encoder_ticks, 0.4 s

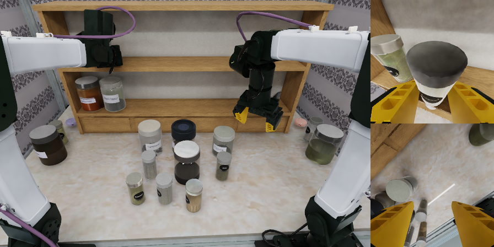R joints 22 91 83 -77 10 63, 284 -219 171, 13 -14 -98, -65 -76 2, 68. L joints -13 92 79 -7 -29 -10, 494 248 313, 92 25 -30, 26 -97 -1, 43. Camera -229 12 530, 82 -3 -57, -4 -100 0
2297,3087,2991,1169,2166,2760,68,1899,3099,2951,1973,1715,1933,43

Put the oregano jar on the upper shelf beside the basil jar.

2648,2926,2803,1305,2290,2794,67,1905,3150,2987,1990,1722,1936,0
